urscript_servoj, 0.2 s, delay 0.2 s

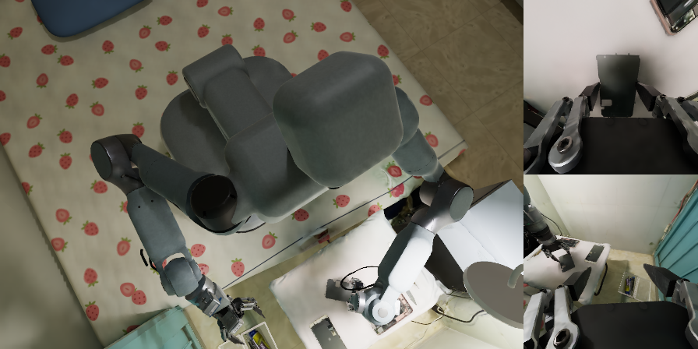R joints -126 65 69 136 33 -23 -24, 306 -327 468, 80 22 -56, 28 -96 3, 92. L joints 8 -71 54 -81 -150 -20 -78, 421 1 250, 0 0 -100, 73 -68 0, 63. Camera 124 -184 1516, -19 12 -98, 54 84 0
servoj([-2.2074, 1.1309, 1.2102, 2.3706, 0.5683, -0.4015, -0.4141]) # right
rq_move(24) # right
servoj([0.1459, -1.2463, 0.9386, -1.4163, -2.6232, -0.3564, -1.3694]) # left
rq_move(95) # left

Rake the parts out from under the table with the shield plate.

servoj([-2.2366, 1.0925, 1.0105, 2.3562, 0.1370, -0.1189, -0.2964]) # right
rq_move(199) # right
servoj([0.1086, -1.2194, 0.9113, -1.4909, -2.6470, -0.3683, -1.4070]) # left
rq_move(155) # left
